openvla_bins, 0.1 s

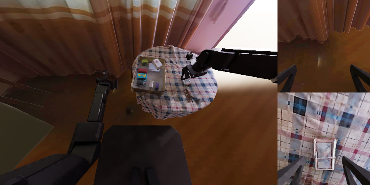R 315 -96 502, -3 39 92, 97 -20 12, 69. L -239 -97 631, -8 -49 87, 99 6 13, 99. Base. Camera 418, 0 -50 -87

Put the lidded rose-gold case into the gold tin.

129 129 130 128 128 128 180 128 128 128 128 128 128 253 128 128 128
